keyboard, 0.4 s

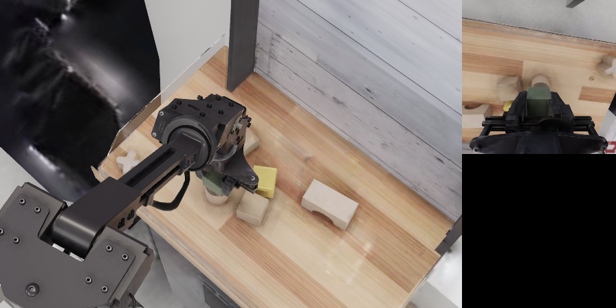R -16 814 329, -1 100 0, -83 -1 55, 27. Camera 877, 0 92 40, 100 0 0

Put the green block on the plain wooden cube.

> d21 f1 s12 q8 x27
